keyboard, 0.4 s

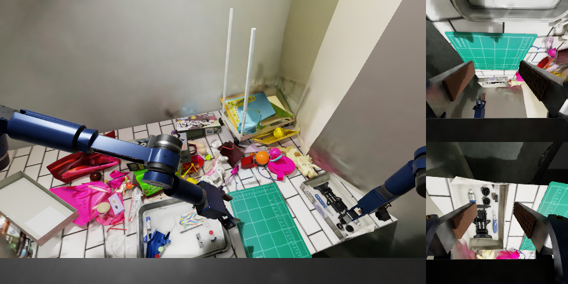R 479 679 262, 0 100 0, -93 0 -37, 59. L 67 638 266, 55 82 15, -26 0 97, 68. Base. Camera 794, 0 75 66, 100 0 0

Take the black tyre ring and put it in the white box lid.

esc
